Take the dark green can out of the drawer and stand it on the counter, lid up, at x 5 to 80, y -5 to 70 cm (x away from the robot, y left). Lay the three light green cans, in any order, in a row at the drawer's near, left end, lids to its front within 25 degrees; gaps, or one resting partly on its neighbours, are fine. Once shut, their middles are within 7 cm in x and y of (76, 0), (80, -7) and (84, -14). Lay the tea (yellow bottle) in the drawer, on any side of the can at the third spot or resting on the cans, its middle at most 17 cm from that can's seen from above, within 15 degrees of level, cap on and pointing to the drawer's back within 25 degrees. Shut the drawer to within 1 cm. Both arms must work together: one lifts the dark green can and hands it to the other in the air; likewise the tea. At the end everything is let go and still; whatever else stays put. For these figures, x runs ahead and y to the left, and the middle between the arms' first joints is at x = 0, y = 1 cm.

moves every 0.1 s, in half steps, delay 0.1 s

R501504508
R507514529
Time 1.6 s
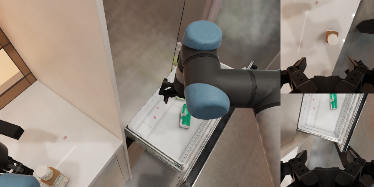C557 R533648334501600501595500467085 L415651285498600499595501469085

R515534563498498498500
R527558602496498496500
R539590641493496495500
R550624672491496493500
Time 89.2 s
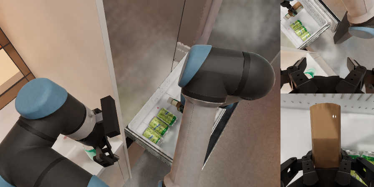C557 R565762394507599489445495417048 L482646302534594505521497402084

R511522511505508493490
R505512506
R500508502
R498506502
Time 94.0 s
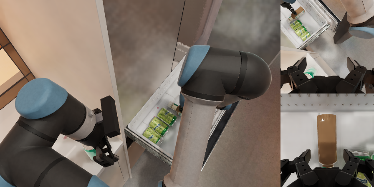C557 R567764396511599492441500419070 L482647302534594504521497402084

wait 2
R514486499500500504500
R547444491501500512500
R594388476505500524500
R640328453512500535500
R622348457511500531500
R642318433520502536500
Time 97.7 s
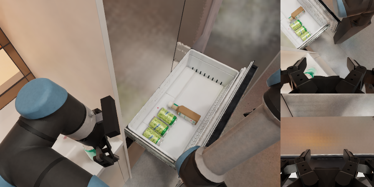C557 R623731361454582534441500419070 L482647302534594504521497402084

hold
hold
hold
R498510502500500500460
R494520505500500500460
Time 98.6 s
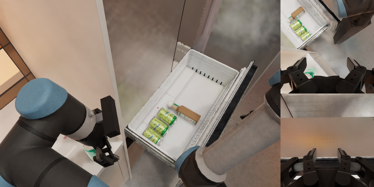C557 R623734361454582534441500419039 L482647302534594504521497402084

R485544508500500500467
R483544510500500502470
R479538512500500502478
R475534515500500502490
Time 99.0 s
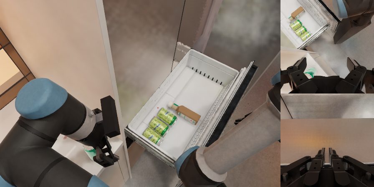C557 R622740362454582534441500419006 L482647302534594504521497402084

R470524519
R464516522
R460510524
R459506526
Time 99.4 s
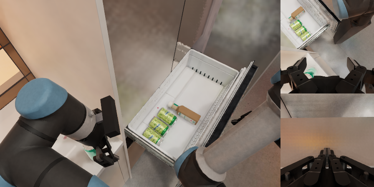C557 R619743365454582534441500419001 L482647302534594504521497402084

R457502529
R455502529
R455500529
R455500529
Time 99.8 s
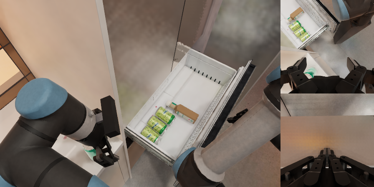C557 R614743368454582534441500419001 L482647302534594504521497402084

R455500529
R455500529
R455500529
R455500529
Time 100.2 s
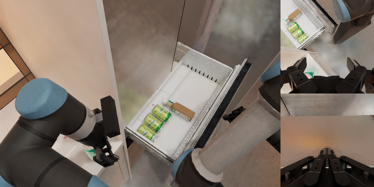C557 R609743371454582534441500419001 L482647302534594504521497402084

R455500529
R455500529
R459500526
R459500526
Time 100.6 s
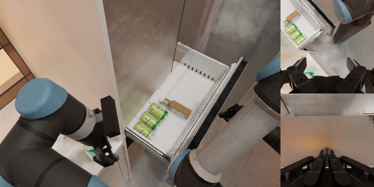C557 R604743375454582534441500419001 L482647302534594504521497402084

R459502526
R457502529
R457502529
R457500529
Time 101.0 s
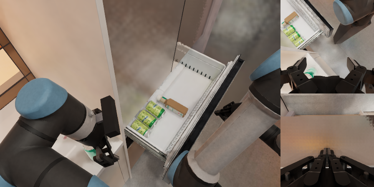C557 R600743378454582534441500419001 L482647302534594504521497402084

R459500526
R459500526
R459500528
R459500528
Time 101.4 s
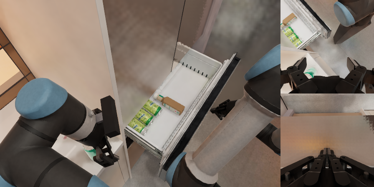C557 R595743382454582534441500419001 L482647302534594504521497402084

R457500529
R457500529
R457500531
R457500531
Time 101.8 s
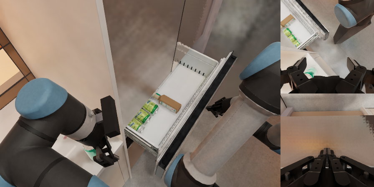C557 R591743385454582534441500419001 L482647302534594504521497402084

R461500526
R461500526
R461500526
R461500528
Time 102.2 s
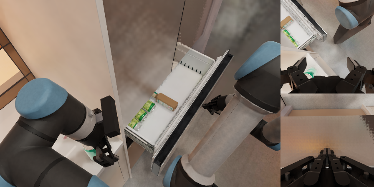C557 R586743388454582534441500419001 L482647302534594504521497402084

R459500528
R459500528
R457500531
R457500531
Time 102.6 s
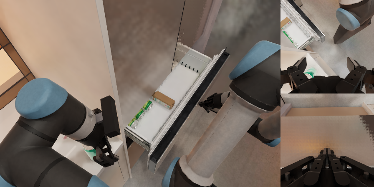C557 R581743392454582534441500419001 L482647302534594504521497402084

R457500531
R457500531
R461500528
R461500528
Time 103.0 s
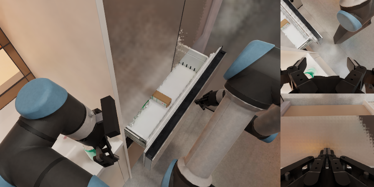C557 R576743395454582534441500419001 L482647302534594504521497402084

R461500528
R461500528
R459500528
R459500528
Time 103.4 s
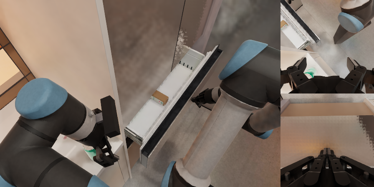C557 R572743398454582534441500419001 L482647302534594504521497402084

R459500530
R459500530
R463500528
R463500528
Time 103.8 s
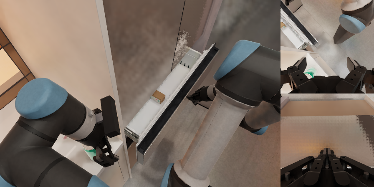C557 R567743402454582534441500419001 L482647302534594504521497402084

R463500528
R461500528
R461500528
R459500528
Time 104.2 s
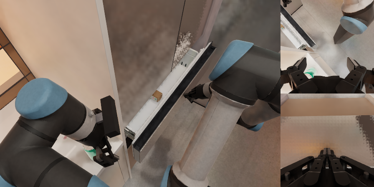C557 R563743405454582534441500419001 L482647302534594504521497402084

R459500530
R459500530
R463500528
R463500528
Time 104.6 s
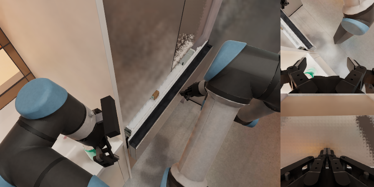C557 R558743409454582534441500419001 L482647302534594504521497402084

R463500528
R461500528
R463500528
R461500528
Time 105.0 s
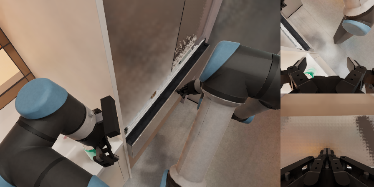C557 R553743412453582534441500419001 L482647302534594504521497402084

R461500528
R461500530
R459500530
R459500530
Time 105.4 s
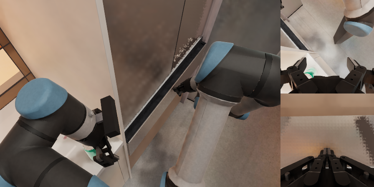C557 R549743415453582534441500419001 L482647302534594504521497402084

R459500530
R459500530
R463500528
R468500523
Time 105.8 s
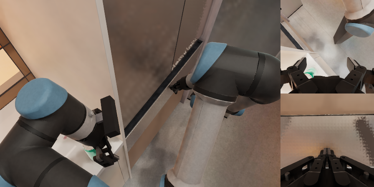C557 R544743419453582534441500419001 L482647302534594504521497402084

R476500519
R480500516
R483500514
R489500509
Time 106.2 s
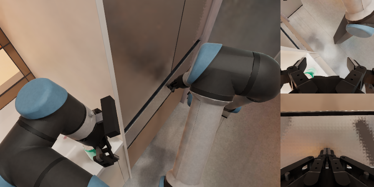C557 R541743421453582534441500419001 L482647302534594504521497402084

R493500507
R502490500
R508482495
R513472491
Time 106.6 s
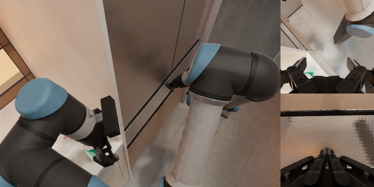C557 R540743422454582534441500419001 L482647302534594504521497402084

R517466488
R521462486500500500540
R523460486500500500540
R522458484500500500540
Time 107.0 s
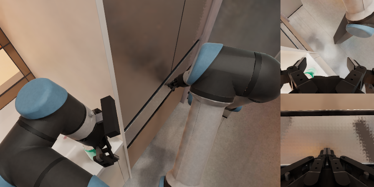C557 R541740421454582534441500419001 L482647302534594504521497402084

R522458484500500500540
R522458484500500500540
R522458484500500500540
R524458483500500500540
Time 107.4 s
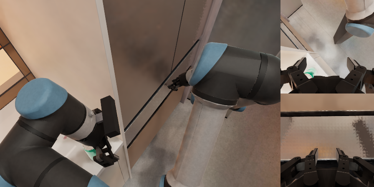C557 R544736419454582534441500419040 L482647302534594504521497402084

R524458483500500500540
R519468486500500500536
R513476491500500500524
R507484493500500500510
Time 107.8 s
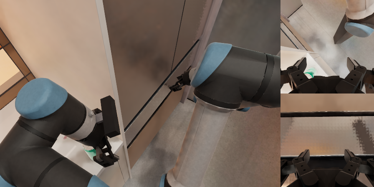C557 R546731417454582534441500419078 L482647302534594504521497402084

R506490495
R504494498
R502494498
R502496498
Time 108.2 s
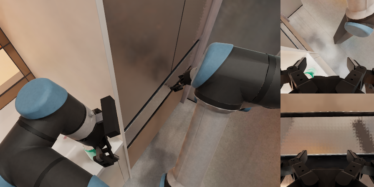C557 R547730417454582534441500419085 L482647302534594504521497402084

hold
hold
hold
hold
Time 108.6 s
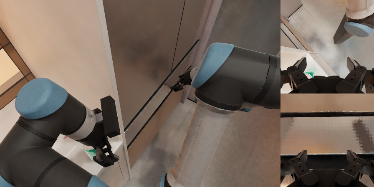C557 R547730416454582534441500419085 L482647302534594504521497402084

hold
hold
hold
hold
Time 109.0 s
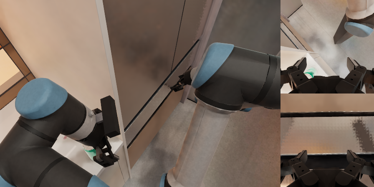C557 R547730416454582534441500419085 L482647302534594504521497402084

hold
hold
hold
hold
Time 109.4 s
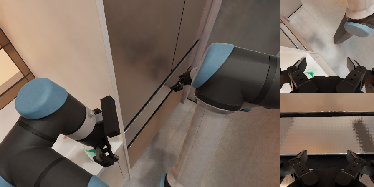C557 R547730416454582534441500419085 L482647302534594504521497402084

hold
hold
hold
hold
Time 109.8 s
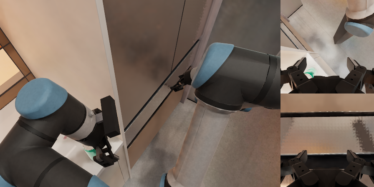C557 R547730416454582534441500419085 L482647302534594504521497402084

done
